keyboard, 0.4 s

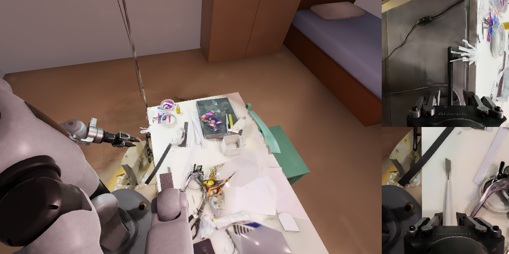R -81 797 238, -8 91 40, 98 0 18, 23. L -295 858 519, 74 64 18, 62 -77 15, 42. Camera 1260, 0 81 59, 100 0 0

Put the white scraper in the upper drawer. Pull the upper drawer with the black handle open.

R> a1 f25 w10 x1 L> d29 f25 w8 x1
